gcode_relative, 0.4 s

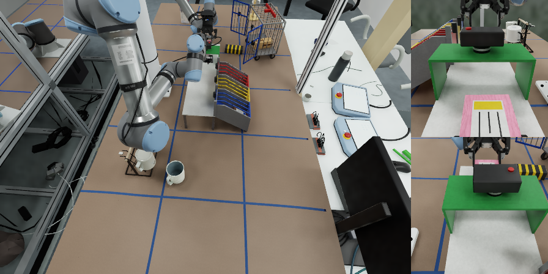R 337 -79 247, 1 64 -77, 100 -1 1, 81. L 346 243 176, -2 -89 -46, -100 2 0, 71. Camera 436 -1135 1007, -4 57 -82, 100 7 0

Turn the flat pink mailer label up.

T1 G91 G1 X0.0 Y0.0 Z0.0 A0.0 B0.0 C0.0 S80.8
T2 G91 G1 X0.4 Y1.7 Z-8.6 A-0.5 B-0.4 C0.0 S87.6
